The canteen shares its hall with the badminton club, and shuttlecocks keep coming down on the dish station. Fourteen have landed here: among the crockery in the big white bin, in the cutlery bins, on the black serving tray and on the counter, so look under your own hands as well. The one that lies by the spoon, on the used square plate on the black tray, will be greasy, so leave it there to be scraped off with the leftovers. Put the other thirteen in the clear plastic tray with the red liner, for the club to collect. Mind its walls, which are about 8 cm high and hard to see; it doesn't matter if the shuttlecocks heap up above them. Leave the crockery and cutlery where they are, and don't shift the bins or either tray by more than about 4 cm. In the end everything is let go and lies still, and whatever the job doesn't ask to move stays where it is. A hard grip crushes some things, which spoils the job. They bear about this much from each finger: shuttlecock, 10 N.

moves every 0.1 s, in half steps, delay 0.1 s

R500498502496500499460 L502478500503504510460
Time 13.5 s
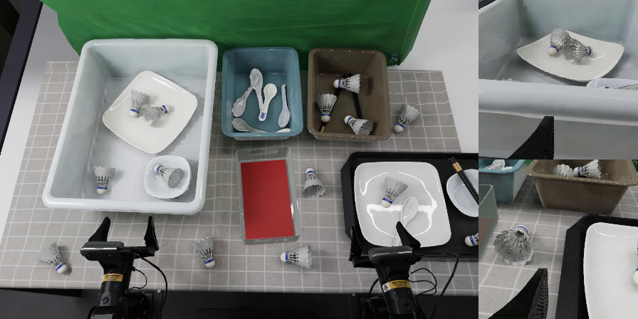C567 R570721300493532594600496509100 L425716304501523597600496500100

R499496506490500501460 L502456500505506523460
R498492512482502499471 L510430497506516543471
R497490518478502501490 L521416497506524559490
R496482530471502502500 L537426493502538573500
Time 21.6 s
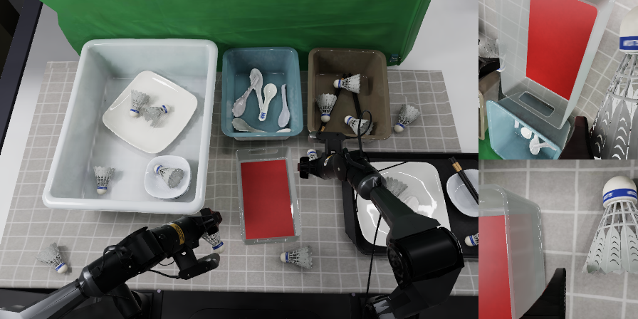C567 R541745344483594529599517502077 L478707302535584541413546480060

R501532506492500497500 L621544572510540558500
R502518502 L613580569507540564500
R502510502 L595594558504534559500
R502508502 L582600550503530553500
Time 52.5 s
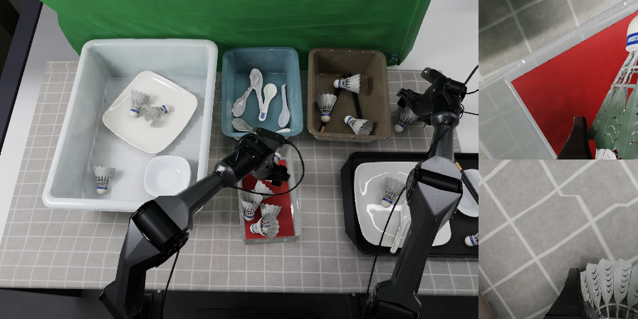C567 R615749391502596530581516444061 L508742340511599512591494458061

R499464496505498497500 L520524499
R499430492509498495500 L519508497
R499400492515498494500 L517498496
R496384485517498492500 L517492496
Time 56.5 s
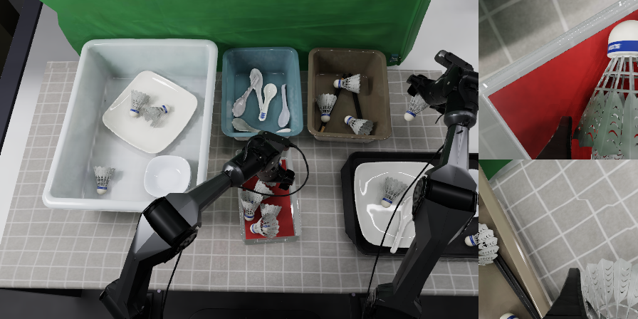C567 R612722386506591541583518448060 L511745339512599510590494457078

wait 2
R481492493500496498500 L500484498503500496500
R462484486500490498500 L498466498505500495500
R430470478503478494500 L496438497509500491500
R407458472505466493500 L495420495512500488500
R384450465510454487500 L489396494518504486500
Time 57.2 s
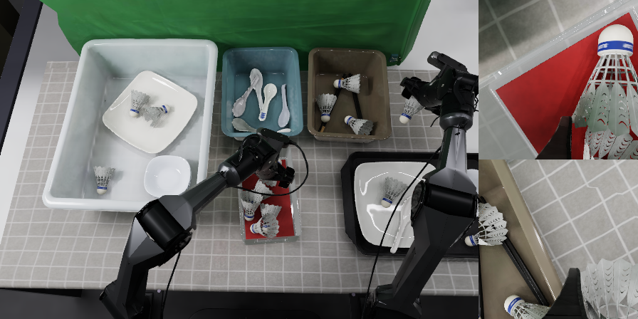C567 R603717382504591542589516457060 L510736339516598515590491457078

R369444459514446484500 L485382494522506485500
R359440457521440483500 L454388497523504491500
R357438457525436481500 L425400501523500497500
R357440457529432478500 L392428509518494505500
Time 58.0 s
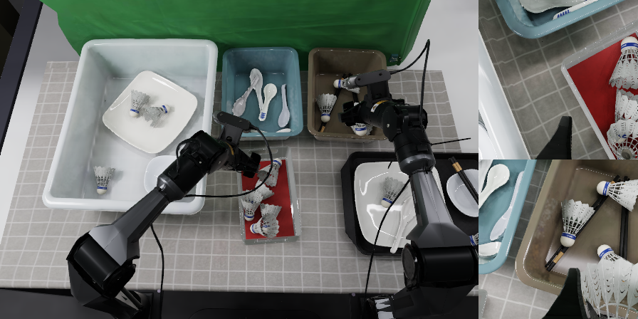C567 R556700367486577562594491533060 L485706339519592535592496460078

R351534454520428477500 L354468515514482516500
R353548453517430478500 L354472515514480518500
R353552453517432478500 L352478515511478520500
R357550453517436480500 L353504513503478523500
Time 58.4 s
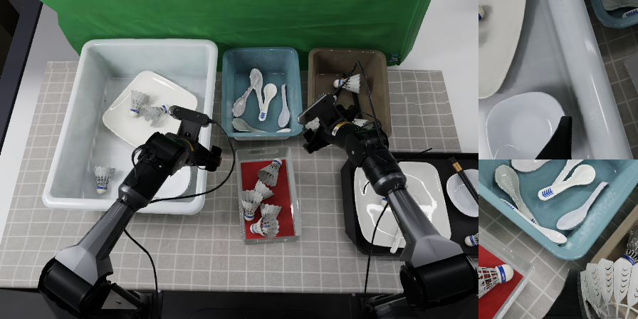C567 R531707358470574560569473567060 L461700341508590543596505471078

R359550455517440482500 L353526511496476526500
R372558461512448486500 L357550510488476529500
R384566463508454487500 L361562510482476530500
R417576472500466488500 L363568509476476527500
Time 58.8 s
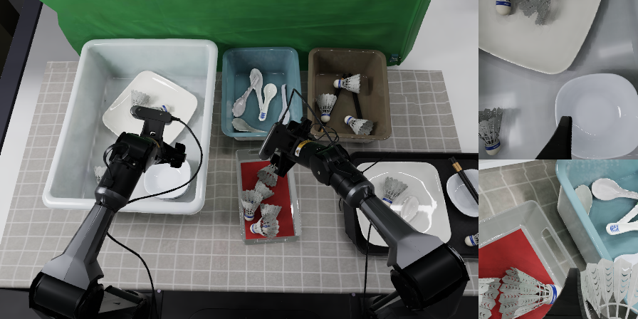C567 R508715350458572555539460583060 L438704343491591540597517485078

R444586480496476487500 L363574509472476524500
R473584490490490488500 L370574506473476522500
R489580494485498490500 L376572504473478518500
R498564498487502494500 L388568504474480514500
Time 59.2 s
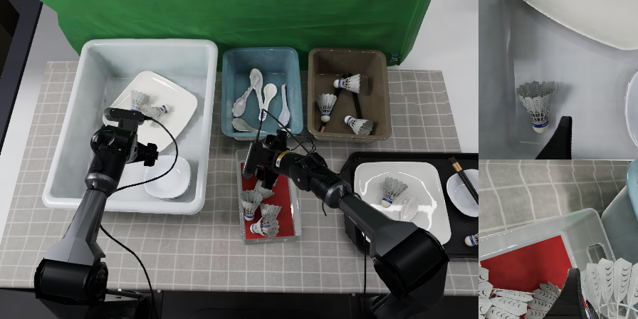C567 R502726348457576549527460587060 L420713344478594527597525494078

R502552500488504496500 L398562504476480513500
R502534500492504497500 L413556504478484511500
R500522500494502499500 L422550505480486509500
R500514502 L437546505483490506500
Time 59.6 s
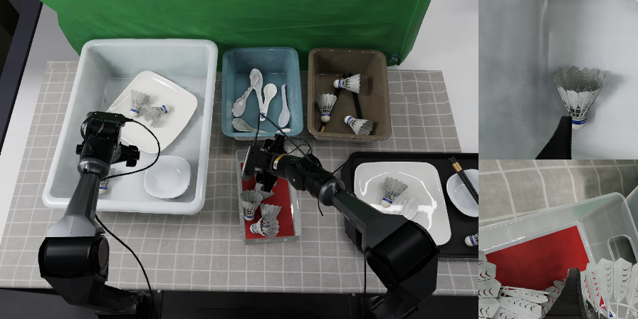C567 R502732347459579545526463589060 L404724344470595511595530502078

R500512502 L449544505485492506500
R500512500496502501517 L461538503487494504500
R500512500496504501518 L469532504490494503500
R500512500496504501510 L477520503493496503500
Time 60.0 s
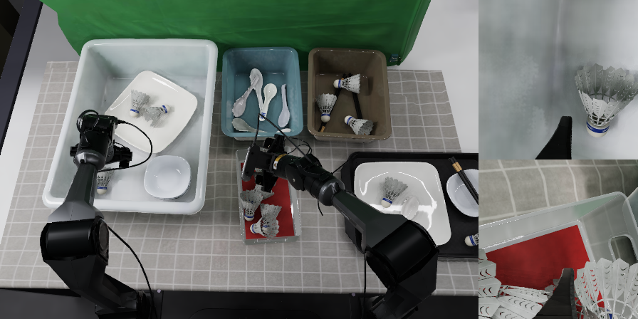C567 R502732347459579545525462589076 L398730344469595504595531504078

R500512500496504501500 L482512501
R500512500496504501500 L488508502
R500512500496504501500 L488506502
R500512500496504501500 L488506502
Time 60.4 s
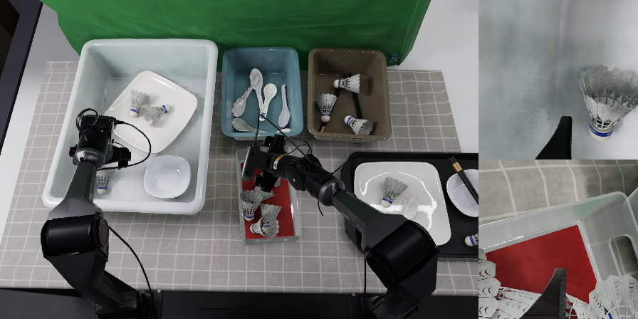C567 R502732347459579545525462589077 L397731345469595503595531504078

R500512500496504501500 L488506502
R500512502496504501500 L488508500
R500510500496504501500 L488508500
R500506500 L490506501
R500504500 L492504501
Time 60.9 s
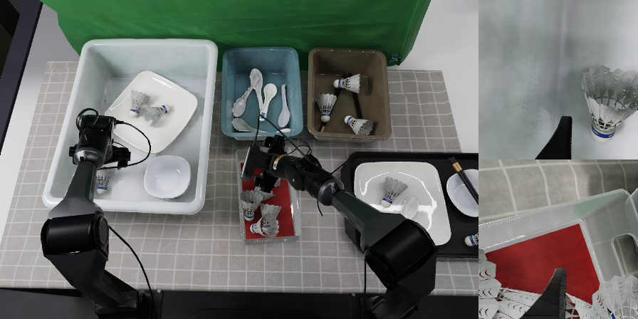C567 R502733347460580545526463589077 L397731345469595502595531504078

R500504500 L492504501
L492504501
L492504499
R500504500 L492504499
L492504499
L492504499
L492504501
L494504501
L496502499
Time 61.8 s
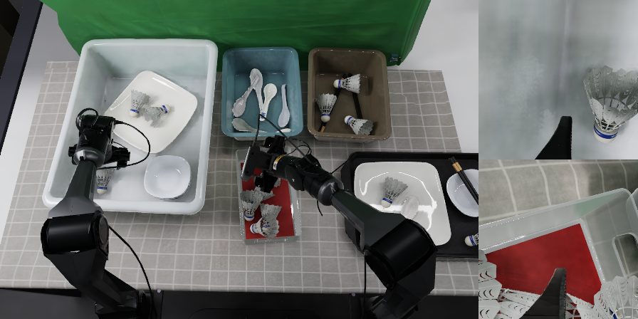C567 R502734347460580545527463589077 L396731345468595502595532504078

hold
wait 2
R508484501502502500500 L491522509496500499500
R514470500504502503500 L486544516492498499500
R533448507505506505500 L484560514488498498500
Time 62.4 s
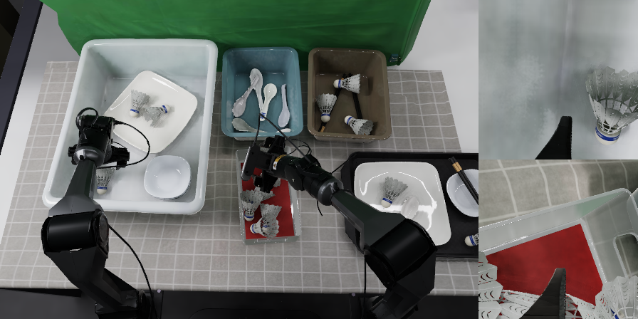C567 R502733347460579545528464589077 L395734345468595499595532505078

R549432513505510505500 L484566510486498498500
R571426526501518504500 L489556508488500498500
R585426539498522502500 L493544509492500499500
R598424550496526501500 L495524507
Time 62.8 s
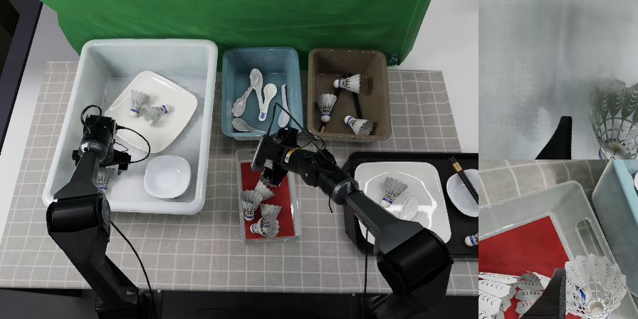C567 R512722352462577550538464585077 L393744345470595489595531503078

R603424555494528501500 L497510508
R607428556490530501500 L499504508
R609434556488530498500 L499502508
R613466557480530497500 L501502508502502500480
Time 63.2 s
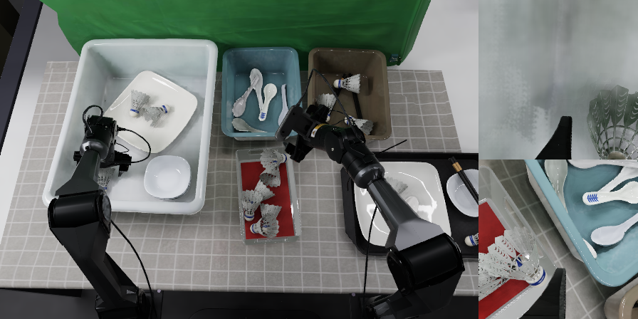C567 R529710363469578554554468578077 L393746345470595489595531503078

R617502557471530494500 L501502508502502500480
R613538555463528493500 L499502508502502500490
R610558550461526492500 L501502508
R601562543464522495500 L516488504506506499500
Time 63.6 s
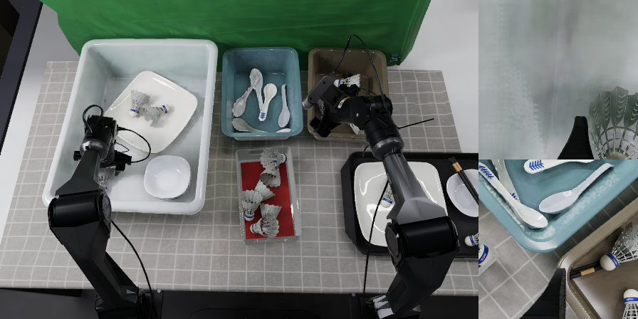C567 R545712373477586546565478573077 L393746345469595489595531503060

R595560540468520495500 L528474502508508499500
R584554534474518496500 L553450497514514498500
R574550531478516497500 L574432494521520497500
R563546525480512497500 L594412489529524494500
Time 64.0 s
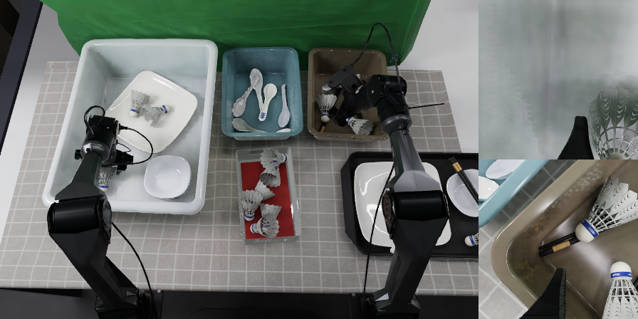C567 R561724382483593533575490566077 L398739345469595495595531499060

R555544522482510495500 L607402489534526491500
R544538514486506496500 L609404489534526487500
R535536509488504496500 L603410488534526487500
R525528506492502497500 L586428490528522486500
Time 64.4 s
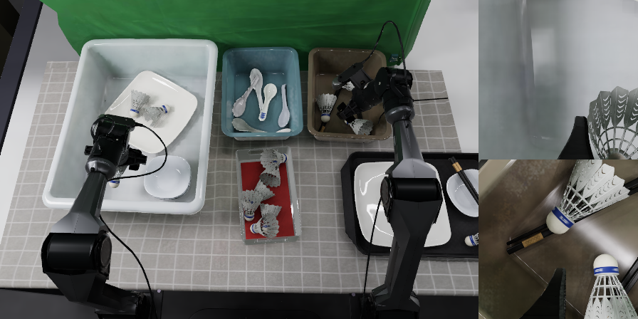C567 R567732386485595527578495563077 L414722343473595517596528492060

R520520503492502497500 L572442492524518487500
R514508498 L545468496515512492500
R513500496 L527486498509506495500
R511496494 L516498500505504497500
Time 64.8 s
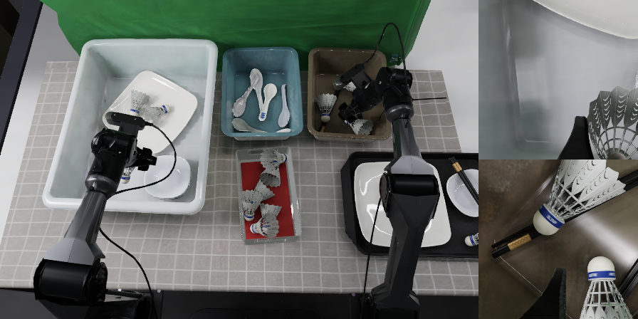C567 R569735387485596525579496562077 L421715342478594527596526488060

R511496494 L514500500
R511496494 L512500502503504496500
R511496494 L512498502
R509496493 L512498502
R511496494 L512498502
R509496493 L512498502
R509496493 L512498502
R509496493 L510498501
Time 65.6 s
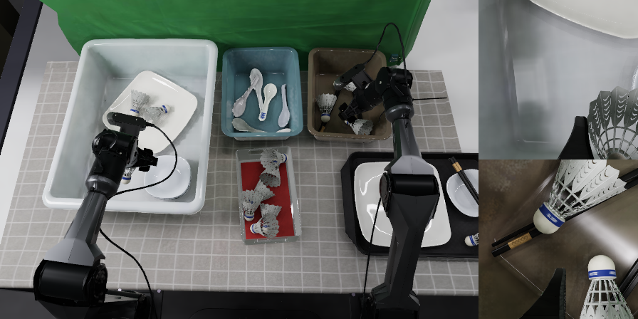C567 R569735387485596525579496562077 L422715342479594527596525487060

R509496493 L506498501
R509496493
R509496495
R507496497
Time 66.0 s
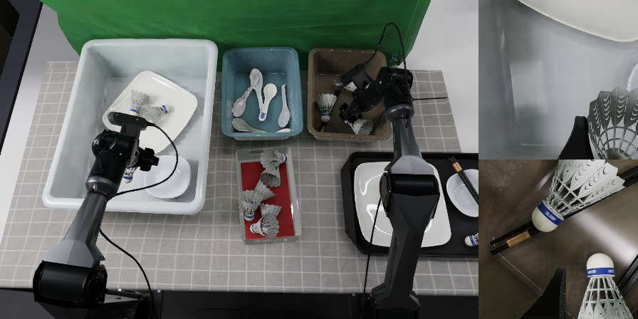C567 R570735387486596524578496562077 L422715342480594529596525487060

R504496499
hold
hold
hold
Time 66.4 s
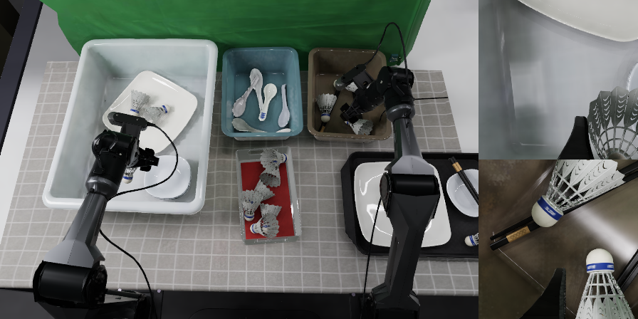C567 R570735386486596524578496562077 L422715342480594529596525487060

R500514502498500498464 L520488501507506497500
R500532502496500497464 L540474502513514494500
R499552504492502497478 L574450505524528489500
R495564505490502497500 L596434506531538484500
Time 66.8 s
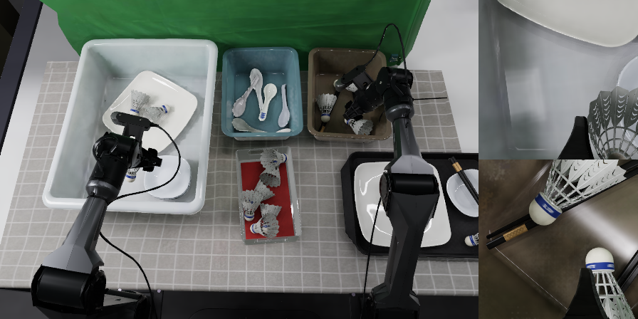C567 R571738386487597521579497562042 L428711342485592536595523481060

R493562507492502497500 L620418507537546479500
R493554509494500497500 L634410507542552474500
R490538513 L647410507542556472500
R490528513500498500500 L652410508544556472500
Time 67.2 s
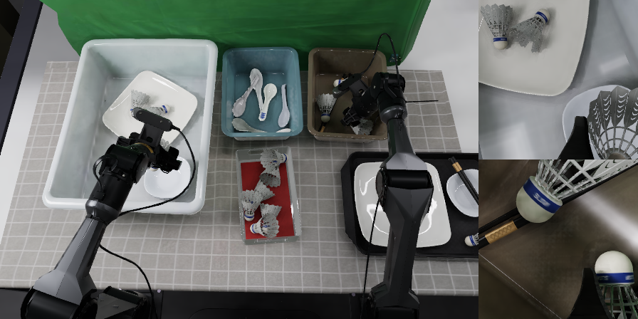C567 R571749386489598515579500561042 L450697343510582556589517458060

R490516511 L661446507534556475500
R491506509 L667480508525554477500
R491500507 L667520508515550482500
R491498507 L664552509506546487500
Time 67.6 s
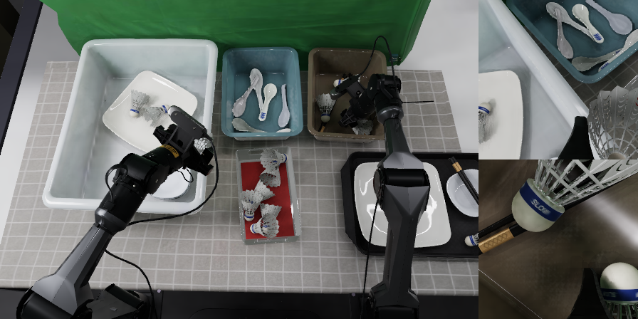C567 R571751386489598514579500561042 L477691343540569561574515434060

R491500507 L656576508501540490500
R491500507 L649586505499534494500
R491500505 L602606505494522499500
R491500505 L560622507489512506500
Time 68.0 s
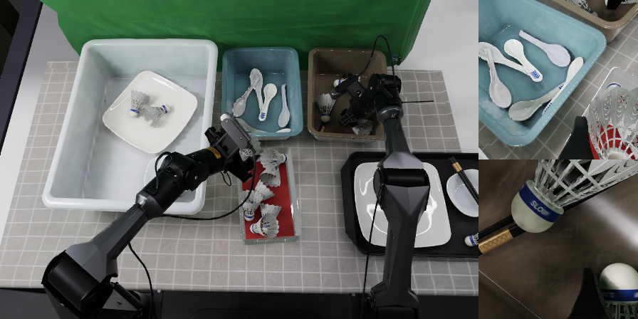C567 R571750387489598514579500561042 L501706343555568549559511420060

R491500505 L519622507484502510500
R491500505 L499618504482498514500
R491500505 L492600503482498514500
R491500505 L490586503484498512500
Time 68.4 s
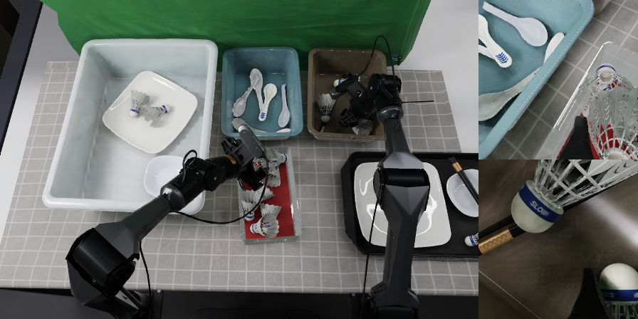C567 R571750387489598514579500561042 L503725343551575542557508418060

R491500505 L489566505487496508500
R491500505 L489554505491496507500
R491500505 L491534507493496505500
R493500505 L493520507
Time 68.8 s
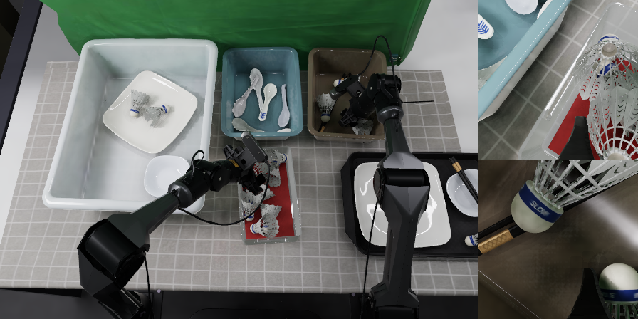C567 R571750387489598515579500561042 L503733342547579538556506418060

R495500503 L495514507
R498502502 L495510507
R498502502 L495510507498498502518
L495510507498498502518
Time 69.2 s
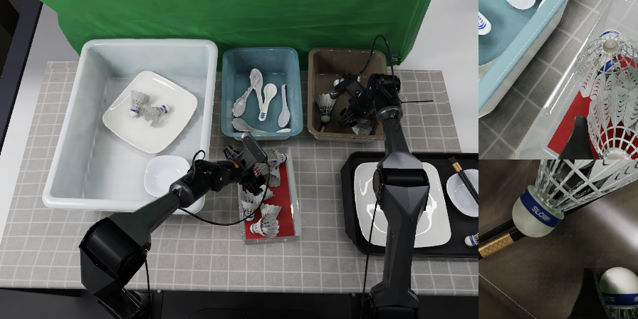C567 R570750387489598515579499562042 L503733342547580538556505418068

L495510507498498502510
L495510507
L495510507
L495506505
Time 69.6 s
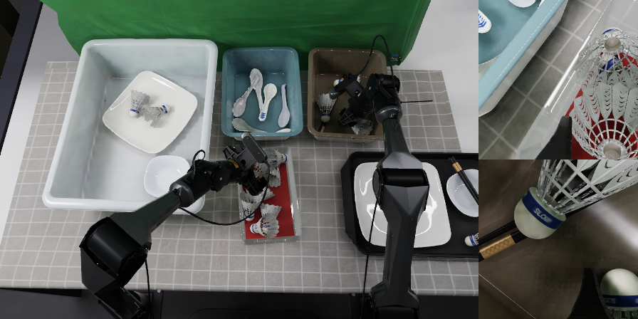C567 R570750387489598516579499562042 L502734342547580537557505418078

L497504504
L497504506
L497504504
L497504504
L497504504
L497504504
L497504504
L499504504
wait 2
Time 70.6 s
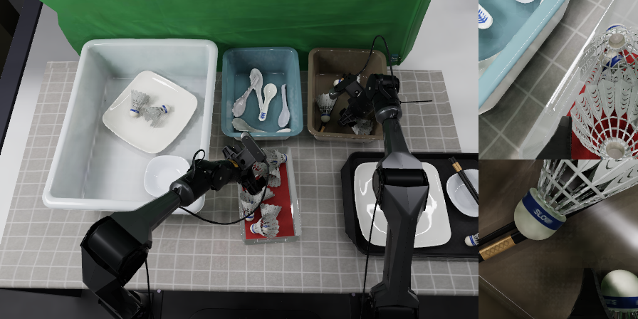C567 R570750387489598516579499562042 L502735343546580537557505418078

hold
L502496502
hold
hold
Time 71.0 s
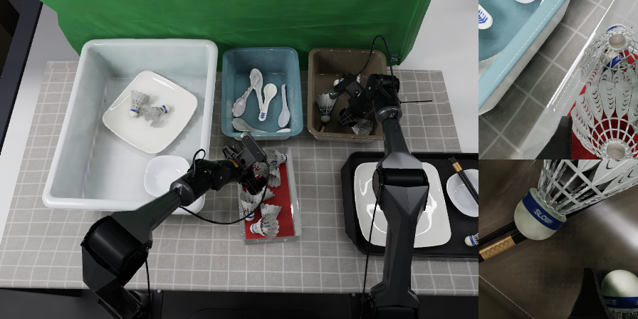C567 R570750387489598516579499562042 L502735343546580537557505418078

hold
hold
R500498500500500500476 L495480495505500497500
R500498500500500500476 L487460490507500495500
R500500500500500500488 L476424484513500492500
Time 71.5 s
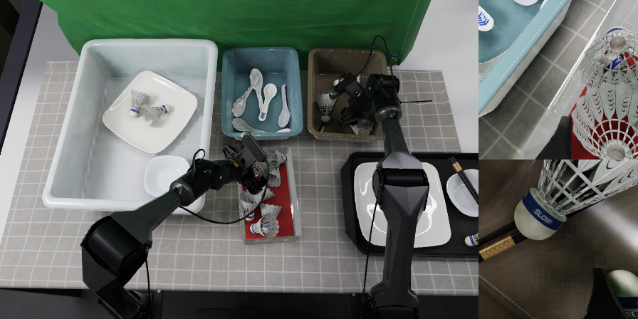C567 R570751387489598516579499562020 L502733343547579539558506418078

L469398479518500488500
L442386494519500493500
L420386509520498499500
L392408533515492506500
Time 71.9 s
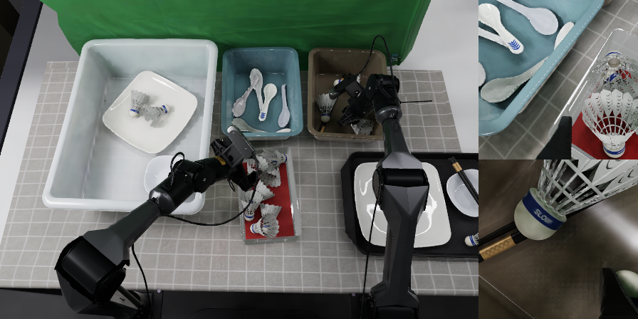C567 R570751387489598516579499562019 L493715343550572547559511420078

L381420554515488510500
L373430567512488516500
L373436569510490518500
L371450568505494521500
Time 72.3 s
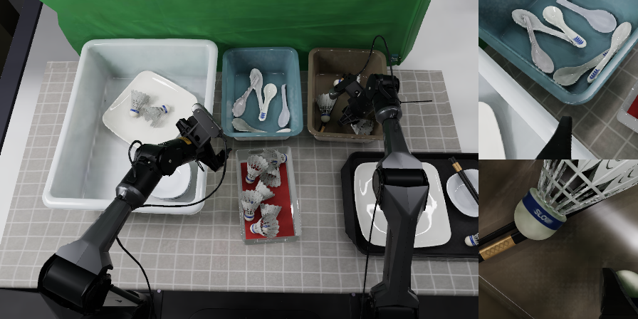C567 R570751387489598516579499562019 L473702354541572556565520427078

L369468570499496524500
L373516569486498526500
L375552567476500525500
L382578562471502522500
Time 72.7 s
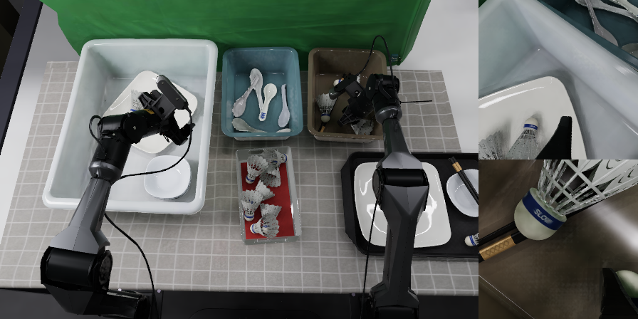C567 R570751387489598516579499562019 L451701367530578554565525428078

L387586558469502518500
L400580552474502512500
L408572547478502511500
L424564540483504508500
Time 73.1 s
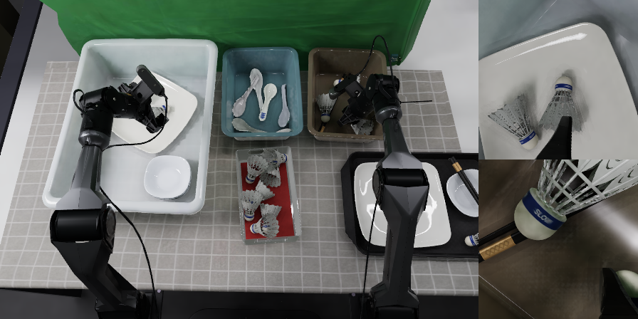C567 R570751387489598516579499562019 L432715378523588541564518425078

L434560535485504506500
L452556527487504504500
L463552521488504502500
L478542515492502503500
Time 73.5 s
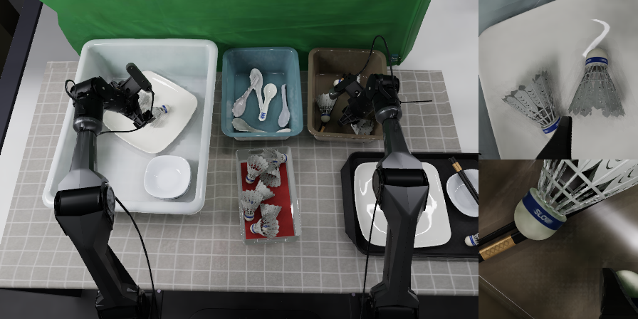C567 R570751387489598516579499562019 L423725384522591534564513424078

L484534510494502501500
L492518503
L496508499
hold
